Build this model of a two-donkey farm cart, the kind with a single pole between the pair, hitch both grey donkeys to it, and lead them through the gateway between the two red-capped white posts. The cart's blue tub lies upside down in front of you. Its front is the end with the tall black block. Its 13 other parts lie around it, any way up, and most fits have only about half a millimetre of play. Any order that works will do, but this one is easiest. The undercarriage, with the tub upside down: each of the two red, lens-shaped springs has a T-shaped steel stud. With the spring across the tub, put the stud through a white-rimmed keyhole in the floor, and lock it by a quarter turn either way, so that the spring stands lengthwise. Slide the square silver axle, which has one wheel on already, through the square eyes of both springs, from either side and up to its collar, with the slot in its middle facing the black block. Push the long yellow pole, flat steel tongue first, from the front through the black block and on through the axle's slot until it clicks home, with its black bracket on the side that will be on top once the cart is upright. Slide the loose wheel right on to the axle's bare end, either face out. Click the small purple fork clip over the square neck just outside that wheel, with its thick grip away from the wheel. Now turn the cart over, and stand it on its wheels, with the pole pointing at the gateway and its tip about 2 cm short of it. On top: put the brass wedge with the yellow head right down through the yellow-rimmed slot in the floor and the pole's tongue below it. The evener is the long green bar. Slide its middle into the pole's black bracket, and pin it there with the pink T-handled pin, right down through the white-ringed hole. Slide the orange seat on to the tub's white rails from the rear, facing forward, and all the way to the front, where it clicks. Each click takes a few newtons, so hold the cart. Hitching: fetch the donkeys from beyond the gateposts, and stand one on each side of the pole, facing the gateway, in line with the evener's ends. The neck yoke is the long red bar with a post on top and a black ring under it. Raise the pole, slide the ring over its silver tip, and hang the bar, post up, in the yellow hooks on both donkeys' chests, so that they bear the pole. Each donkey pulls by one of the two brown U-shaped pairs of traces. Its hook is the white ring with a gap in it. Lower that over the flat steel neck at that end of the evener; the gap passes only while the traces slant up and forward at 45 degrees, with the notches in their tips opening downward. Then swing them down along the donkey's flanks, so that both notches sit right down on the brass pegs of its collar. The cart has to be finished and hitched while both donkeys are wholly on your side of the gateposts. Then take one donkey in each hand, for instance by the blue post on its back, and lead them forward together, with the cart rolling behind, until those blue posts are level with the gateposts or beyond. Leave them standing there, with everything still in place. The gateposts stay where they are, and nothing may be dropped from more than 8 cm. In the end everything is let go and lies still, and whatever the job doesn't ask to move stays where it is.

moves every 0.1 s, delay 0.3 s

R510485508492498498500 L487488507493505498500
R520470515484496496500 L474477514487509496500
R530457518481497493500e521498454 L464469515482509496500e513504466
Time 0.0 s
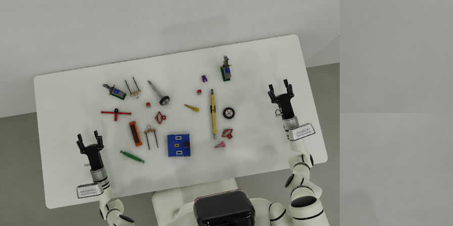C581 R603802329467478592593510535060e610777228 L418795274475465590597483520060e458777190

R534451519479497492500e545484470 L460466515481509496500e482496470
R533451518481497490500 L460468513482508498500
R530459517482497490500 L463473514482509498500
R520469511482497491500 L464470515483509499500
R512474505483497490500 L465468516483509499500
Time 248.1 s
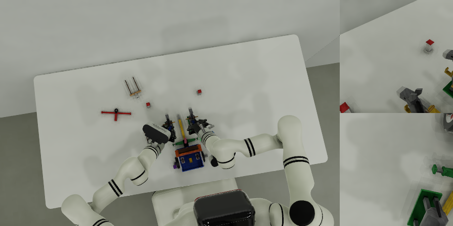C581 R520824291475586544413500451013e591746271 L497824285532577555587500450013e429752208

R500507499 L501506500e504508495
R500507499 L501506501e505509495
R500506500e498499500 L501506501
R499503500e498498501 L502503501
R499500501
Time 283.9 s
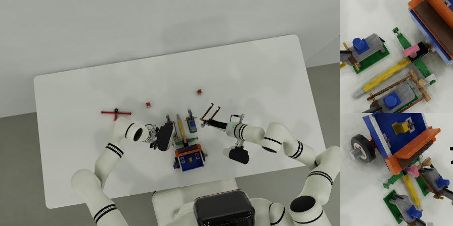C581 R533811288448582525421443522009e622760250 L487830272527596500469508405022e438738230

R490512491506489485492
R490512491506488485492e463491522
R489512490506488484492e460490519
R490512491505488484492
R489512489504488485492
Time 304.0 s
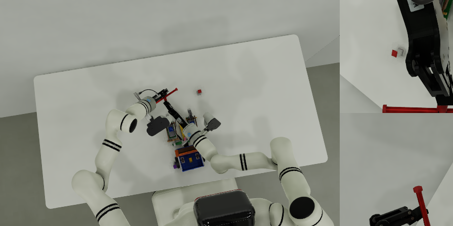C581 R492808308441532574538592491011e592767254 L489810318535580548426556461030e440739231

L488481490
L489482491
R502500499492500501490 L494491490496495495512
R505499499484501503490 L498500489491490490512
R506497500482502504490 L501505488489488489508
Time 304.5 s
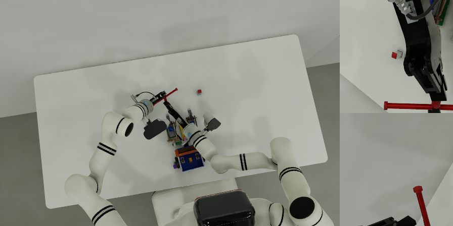C581 R492808308441532574538592491011e592767255 L487804314535580548426555461030e436737228

R505498499481503503490e505478521 L503504488489489489500
R504497498481503503490e503475522 L503504488488489489500
R504496500482504503490 L502505488488489489500
R505497500481505502490 L503504488488489490500
R505497499481505501490 L502505488488489490500
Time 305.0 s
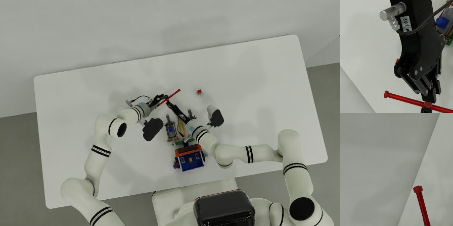C581 R494808307441550564533587463011e595760262 L487804308541581541445558440041e434737226

R505497499482505501490 L503504489488489491500
R505500499482506501490 L502505487487488491500
R505505500482507500490 L505505483487489491500
R505510500482507499490e495480511 L505508478487489491500
R505512500483507499490e494482509 L506510471487490492500
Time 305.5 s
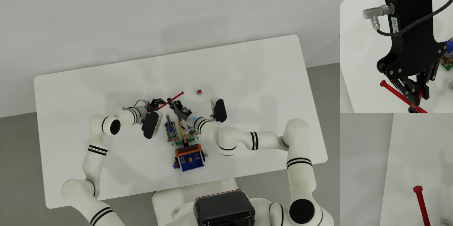C581 R497807306445568548527569433011e596750269 L488807302548581532470550419041e434739225

R505512500484507499490 L507511467487490493500
R503508500489505500490 L504509476492494496500
R502508500490506499490 L503509477492494496500e496513486
R503511499486507498490 L505510472489491494500e496514483
R502509499489505498490 L505510476491494496500
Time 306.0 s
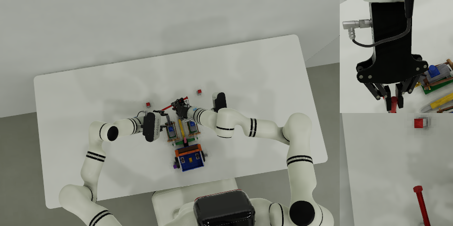C581 R500813305451581532518545413011e593742273 L492811289555580524492533406041e431742220

R503509499489506498490 L505509476491494496500
R503512497487507497490 L507510471489492495500
R502509499490506498490 L504510476491494496500
R501510498491505498490 L504508478492494497500
R503513498489506497490 L506508476491493496500
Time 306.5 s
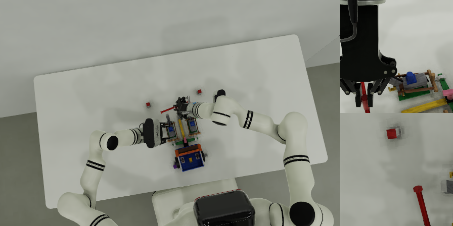C581 R502818305457588519510525404011e588741274 L495815277559579518507517402041e429747214

R503513497490506497490 L504509476491494497500
R500507498494504498490 L502505487495496498500
R499506498 L503503490496497498500
R499507499 L503504489495496498500
R500508499 L503504488495497499500
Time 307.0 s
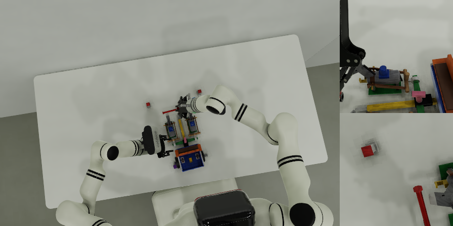C581 R504824304463593508501509400011e581741273 L497819265562577512518501402041e428750207

R501507500 L502503490496498499500
R501506500 L501503492497498499500
R500506500 L501503493497498499500
R501506500 L502502493497498499500
R501505499 L503502493497498499500
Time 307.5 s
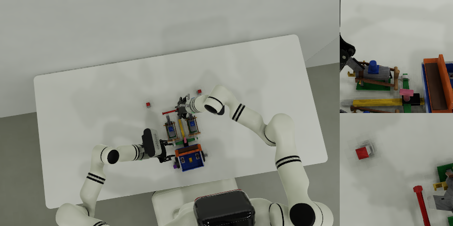C581 R503826304464593507500508400011e579742272 L498821260564576510523493403041e427751204

R501505499 L502502494
R500503499 L501501497
R500502500
hold
hold
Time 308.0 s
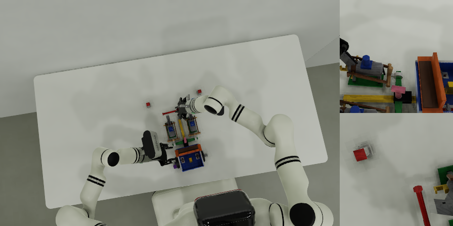C581 R503828304464593507500507400011e579743272 L499822257565576508525489404041e427752203

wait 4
L503504501
L506508501499499500500
R501500501 L507507501
L506505502
L506505502
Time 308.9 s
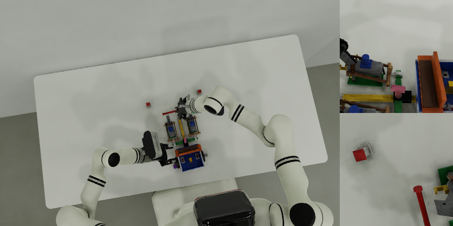C581 R503828304464593507500507400011e579743272 L500823257564576508526488404041e428753203

L506505501
L505504501
L504503501
L504503501
L503502501501500500460
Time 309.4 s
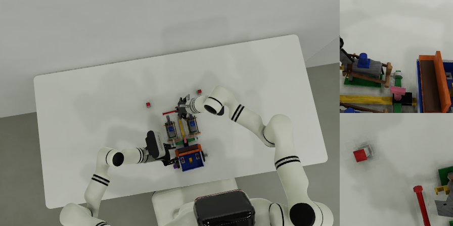C581 R504828304464593507500508400011e579743272 L502826257564576508526488404041e430755204

L502501501500500500460
L501500500500500500471
L501500500500500500473
L501500500500500500473
L500500500500500500473
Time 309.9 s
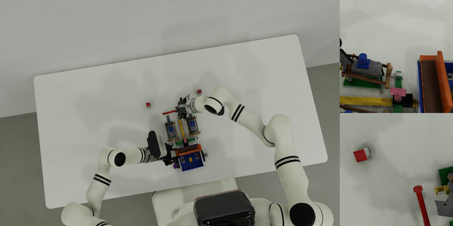C581 R504828304464593507500507400011e579743272 L503827258564576508527488404028e430755204

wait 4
L500499498503500500490
L500499497506500501490
L500499495507500502490
L500498496507500502490
L499498496507500502490
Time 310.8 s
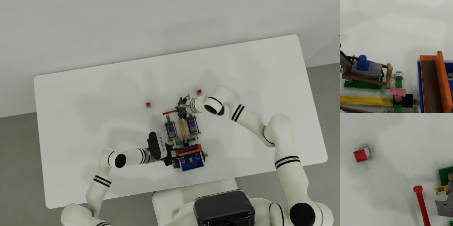C581 R504828304464593507500507400011e579743272 L504827257564576511526491404028e430756202

L499499496506499502490
L499499496506499502490
L499498496507500502490
L499499498504500501490
L498500499
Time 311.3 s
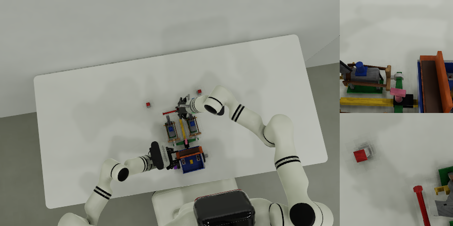C581 R504828304464593507500507400011e579743272 L504826255561576520526504404028e428756195

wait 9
R500501499
R500501498
R500502497
R500502497
R500501498
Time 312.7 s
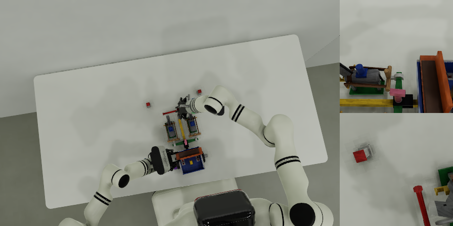C581 R504829304464593507500507400011e579743272 L504826254560576523526509404028e427756191

R500500499
R501500499
hold
R500501498
R500501498
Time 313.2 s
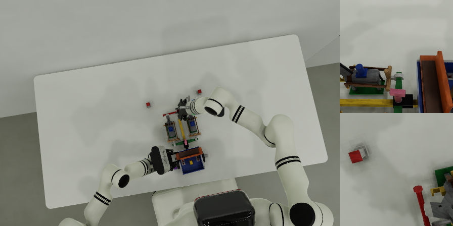C581 R504829303464593507500507400011e580743272 L504826254560576523526509404028e427756191

R500500498
R501500499
R501500498
R501501496
R501500497
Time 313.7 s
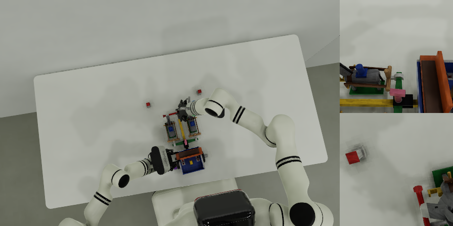C581 R504829302464593507500507400011e581744272 L504826254560576523526509404028e427756191

hold
hold
hold
hold
R501501497
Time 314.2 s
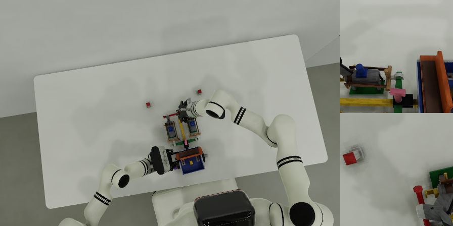C581 R504829301464593507500507400011e582744272 L504826254560576523526509404028e427756191

R502501494
R502500493
R502500495
R502501495
R502501495
R501501496499500500490 L500500501
R500501499 L500500502
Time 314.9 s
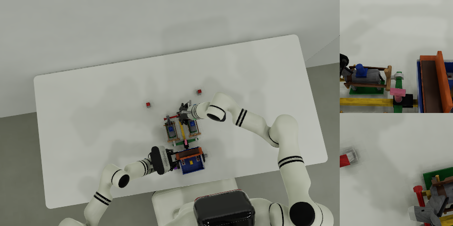C581 R505829298464593507500507400011e584745272 L504826254560576523526509404028e427756191

R499502500498500499490 L500500502498500500490
R498502499
R498502499 L500500502498500499490
R498502499498499500490 L500500502498500499490
R498502499 L500500502498500499490
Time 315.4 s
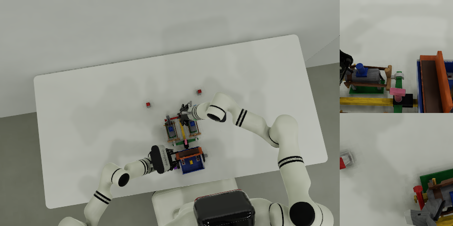C581 R506830297464593505500506400011e583745272 L504826255560576522526507404028e427756192

R498502499 L500500502498500499490
R498502499498500500490
R498502500 L501500502498500500490
hold
L500500501
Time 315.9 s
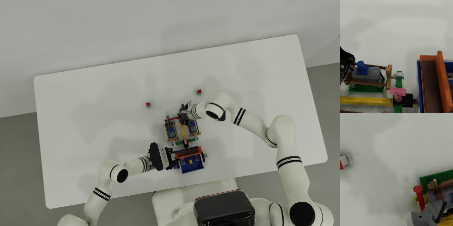C581 R506831297465594503501504400011e582745271 L503826255561576520527504404028e427756194

R498500499
R498500499
hold
hold
hold
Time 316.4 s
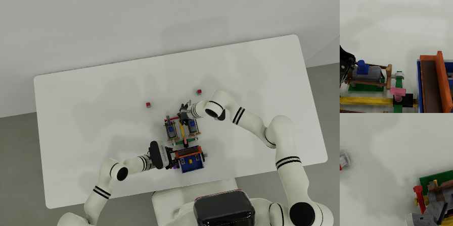C581 R505832297465594502500502400011e581745271 L503826256561577519527502404028e428756196

hold
hold
R500500500499500500514 L501500500499500499514
R500500500499500500514 L501500500499500499514
R501500500500500499512 L501500500500500500512
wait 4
R502490500 L493492497
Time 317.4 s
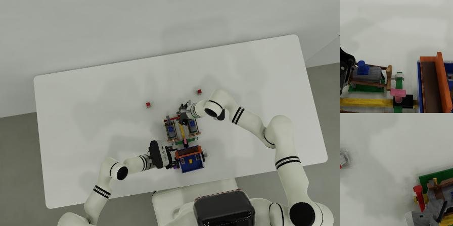C581 R505832297465594502501502400023e580744271 L504826256562576518527502404040e427755196

R503480500 L487485496
R503476502 L484483496
R504479502 L485485496
R506479499501508500500 L491493505498493502486
R509477497501516500500 L496501513495486504486
R511478494502516500500 L499503517496484505491
R512478496503516500500 L500503518497484505500
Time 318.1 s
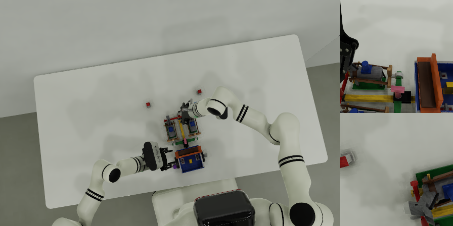C581 R507823297466594502498502400023e584741273 L498820255561577519529501404038e424752194

R510478495503516500500 L501503517498485505500
R510478496502517501500 L501502517498485504500
R509479496502516502500 L501502516498484504500e514515507
R510481496503516502500 L501503516498483504500e517518507
R510498495503517502500 L503502517499484503500
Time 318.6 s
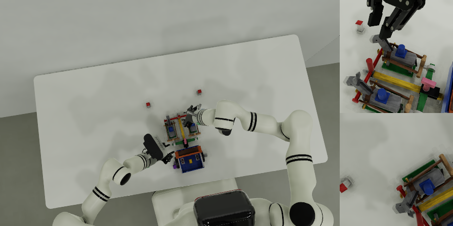C581 R511811294468593515466503406023e591737275 L497822263547583529557496418027e426753197

R509513495503517502500 L502502518500484502500
R510524493502516503500e502517494 L502502518500483502500
R509525493502516504500e502519493 L502502516500483502500
R506516495501509502500 L504500510501491501500
R504513495501507501500 L503501508501492501500
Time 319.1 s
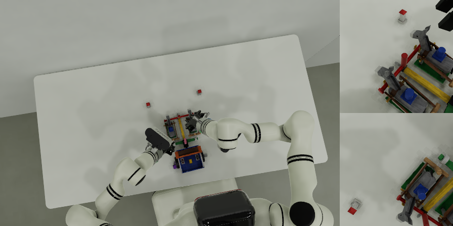C581 R516810292471591529437505423023e592739275 L496824271532587539581497441027e434760202

R506515498502511503500 L500502510500489501500
R506517494501510503500 L502501510500490501500
R504510496501505501500 L502500506501494500500e513508501
R502508497501504501500 L502500505501495500500e511508499
R503508498501505502500 L500501505500494500500
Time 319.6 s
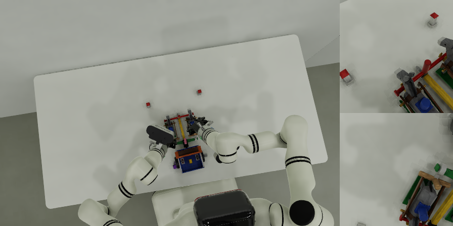C581 R519818290473589538422503437023e593747271 L496825277521587544592499460027e441765205

R504509497500505502500 L500501506500494500500
R503507498500505501500 L500500506501495500500
R503507498501505501500 L500500505501495500500
R503507498501504501500 L500500504501495501500
R503507498500504501500 L500501504500496501500
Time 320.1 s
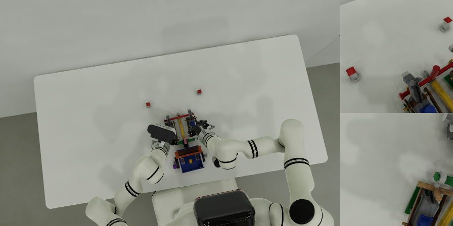C581 R521823289474587541417501445023e593752268 L496825279516587547595499469027e446768206

R501504499500503501500 L501500503
R501503499 L500499502
Le496497502
Le496497502
hold
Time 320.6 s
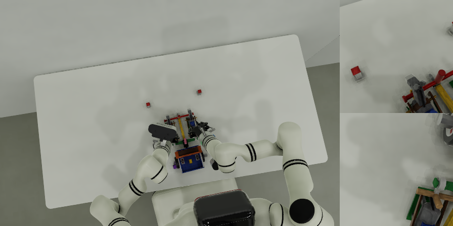C581 R521825288475587543414500450023e593755267 L496826281512587548597500475027e449769207

hold
hold
R499505503 L501505503
R498509505 L502509505
R497509504 L502509504
R497507503 L503506503
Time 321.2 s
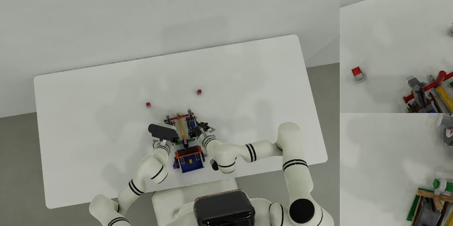C581 R521826288475587544413500450023e593755266 L496826282512587548597500475027e448768208

R497506502 L502506503
R498506503 L502506503
R498506502 L502506503e496496505
R499503502 L502504502e495495505
R498502501 L499502503
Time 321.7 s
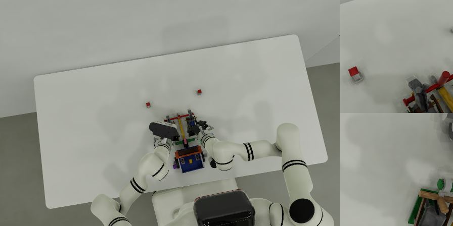C581 R520830290476587544413501450023e592756266 L497830283512587548597500475027e449769208

R498503501 L500502502
R498502500500500501477 L501502501500500500473
R499500500500500501477 L501501500500500500473
R500500500500500500487 L501500500500500500485
R499500500500500500488 L500500500500500500488
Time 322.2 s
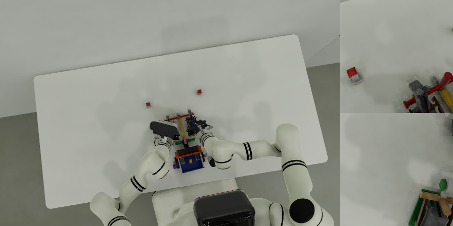C581 R520831291476587544413500451018e592756265 L497832284512587548597500475021e449768209

R499500500500500500488 L500500500500500500488
L500500500500500500488
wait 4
R500499501 L500500501
R499499502 L499499502
R499499506 L498499506
R498499509 L497499509
R498499513 L497499512
R498499515 L496499514
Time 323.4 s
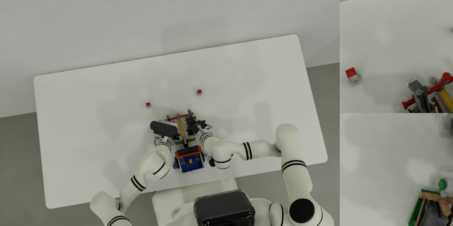C581 R520832291475587544413500451013e592756265 L497832285512587548597500475013e449768210

R497499518 L496499516
R496499519 L495499518
R496499521 L495499520e499490513
R496499522 L494499522
R496499524 L494499523
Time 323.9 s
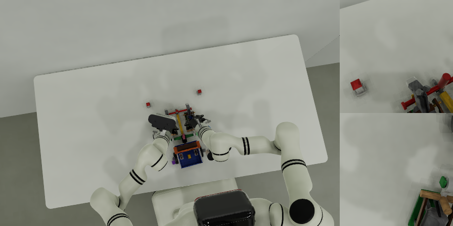C581 R518832298475587543413500450013e591754267 L495832291512587548597500475013e449765214

R496499524 L494499523
R496499525e493488507 L494499523
R496499524e492488507 L494499523
R496499524 L495499522
R496499523 L495499521
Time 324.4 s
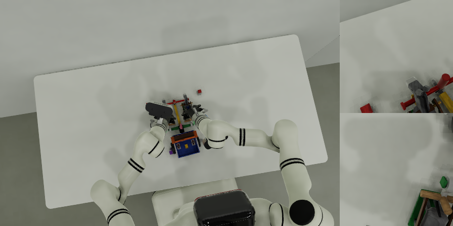C581 R515832308475587543413500450013e587751269 L492832302512587548597500475013e450761221

R495499521 L497499520
R496499517 L498499517
R497499511 L500499511
R497499509 L500499509
R497499509 L500499509
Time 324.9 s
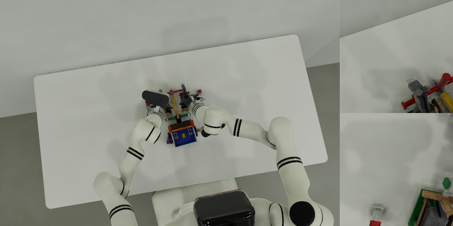C581 R512832319475587544413500451013e583747270 L489832313512587548597501475013e453757227

R498499508 L500499508
R498499506 L501499505
R498499506 L501499505
R498499507 L501499507
R498499506 L501499507
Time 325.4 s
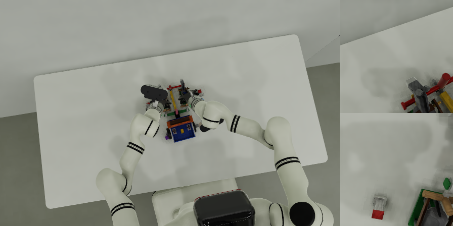C581 R511832324475587544413500451013e580746270 L488832317511587548597501475013e456754230

R498499504 L501500505
R498500503 L501500503
R499500502 L502500502
hold
hold
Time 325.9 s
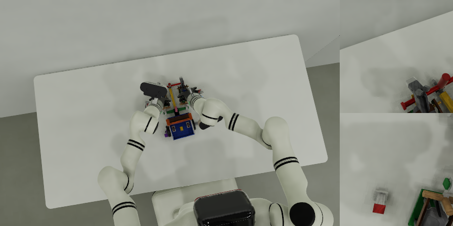C581 R511832326475586544413500451013e578746270 L487832320512587548597501475013e457753232

hold
hold
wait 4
R500500500500500500514 L500500500500500500514
R500500500500500500514 L500500500500500500513
R500500500500500500511 L500500500500500500511
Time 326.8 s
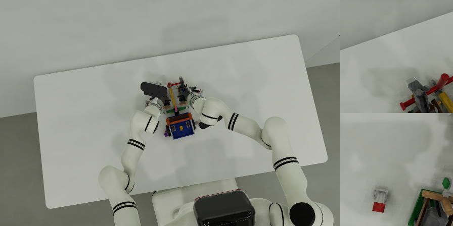C581 R510832326475586544413500451013e578746270 L488832320512587548597501475013e458753232

hold
hold
hold
hold
R504485493 L497486492
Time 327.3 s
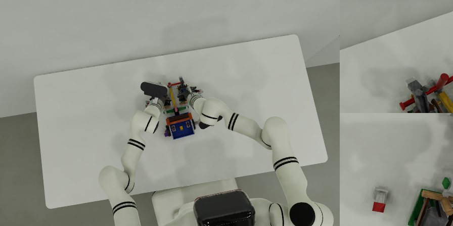C581 R510832326475586544413500451025e579745271 L488832320512587548597500475025e457753232

R509471486 L494472484
R512467487 L489470482
R512471488 L487474482
R506484493 L492485490
R503495498 L494496497
L497501498
L498501499
